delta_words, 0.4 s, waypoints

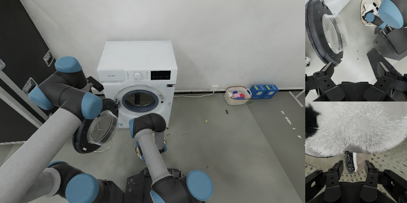R -27 1455 475, 24 96 -12, 92 -26 -29, 43. L -302 603 430, -2 100 2, 76 2 -65, 85. Camera 1530, 1 78 63, 100 -1 0

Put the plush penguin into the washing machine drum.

R right 3 down 30 tipnear 1 tipright 5 close 1 L right 0
